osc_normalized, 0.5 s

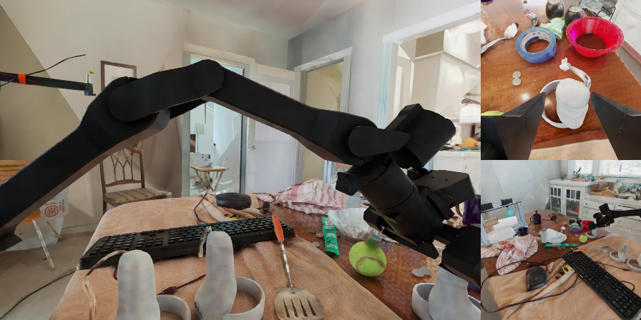R 532 -371 91, 59 -41 -69, -57 -82 -1, 58. Camera 92 -412 256, 66 75 -8, 75 -66 3

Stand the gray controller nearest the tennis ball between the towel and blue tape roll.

[-0.087, 0.063, 0.147, 0.000, 0.000, 0.000, -1.00]
